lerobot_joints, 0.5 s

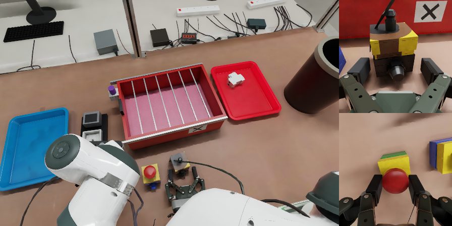R joints -88 -53 143 -73 32 115 64, 282 166 99, 0 0 -100, -20 -98 0, 46. L joints -90 54 5 -99 88 112 -153, 291 -88 17, 96 -9 -26, -9 -100 0, 83. Camera 143 -7 790, 47 -10 -88, -22 -98 -1
{"right_j1.pos": -87.9, "right_j2.pos": -53.5, "right_j3.pos": 142.9, "right_j4.pos": -72.5, "right_j5.pos": 32.2, "right_j6.pos": 115.4, "right_j7.pos": 64.4, "right_grip.pos": 56, "left_j1.pos": -89.5, "left_j2.pos": 54.1, "left_j3.pos": 5.4, "left_j4.pos": -99.0, "left_j5.pos": 88.4, "left_j6.pos": 111.5, "left_j7.pos": -152.7, "left_grip.pos": 100}

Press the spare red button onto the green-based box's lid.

{"right_j1.pos": -88.4, "right_j2.pos": -54.5, "right_j3.pos": 143.8, "right_j4.pos": -73.0, "right_j5.pos": 32.4, "right_j6.pos": 117.0, "right_j7.pos": 64.1, "right_grip.pos": 8, "left_j1.pos": -89.5, "left_j2.pos": 54.1, "left_j3.pos": 5.4, "left_j4.pos": -99.0, "left_j5.pos": 88.4, "left_j6.pos": 111.5, "left_j7.pos": -152.7, "left_grip.pos": 100}
